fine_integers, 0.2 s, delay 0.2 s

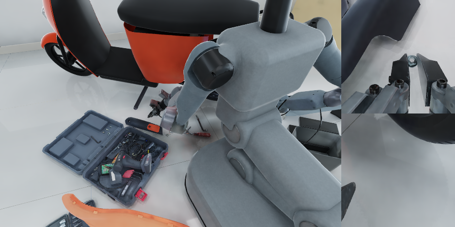R 290 -335 98, 76 22 -60, 28 -96 0, 101. L 506 250 55, 37 57 -73, 84 -54 0, 10. Camera -390 541 1033, 62 -32 -71, -46 -89 0
28957,-33500,9770,-26788,-3842,-13303,10140,50620,24974,5536,-23134,-12605,-9157,1030

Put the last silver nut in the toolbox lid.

28957,-33500,9770,-26788,-3842,-13303,10140,50873,26852,9417,-23134,-12570,-9132,0
